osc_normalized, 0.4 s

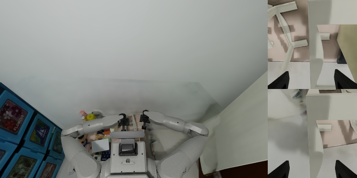R 472 -138 246, 16 -4 -99, 21 98 0, 59. L 441 77 251, 18 1 -98, -4 100 0, 59. Camera -54 -46 1386, 65 2 -76, 0 -100 -3

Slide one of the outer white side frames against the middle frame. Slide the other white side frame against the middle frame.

[0.040, 0.002, -0.111, 0.003, -0.003, -0.002, -0.30, 0.016, 0.002, -0.132, 0.003, 0.007, -0.008, -0.30]
